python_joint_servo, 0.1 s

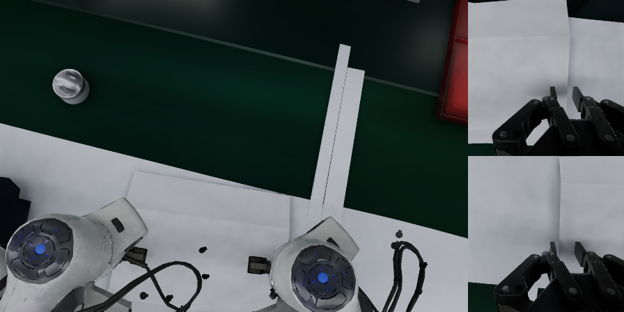R joints 23 1 7 -158 1 159 20, 341 -108 62, 0 0 -100, -13 99 0, 34. L joints -11 -10 -12 -170 -5 161 -24, 297 189 64, 0 0 -100, -8 100 0, 30. Camera 346 -15 898, 20 5 -98, 24 -97 0
right.servo_j([0.394, 0.021, 0.123, -2.750, 0.017, 2.777, 0.349])
right.gripper.move(0.034)
left.servo_j([-0.200, -0.167, -0.206, -2.972, -0.081, 2.807, -0.427])
left.gripper.move(0.030)

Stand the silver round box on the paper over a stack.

right.servo_j([0.392, -0.022, 0.122, -2.763, 0.031, 2.749, 0.334])
left.servo_j([-0.204, -0.219, -0.194, -2.976, -0.092, 2.759, -0.408])
left.gripper.move(0.035)
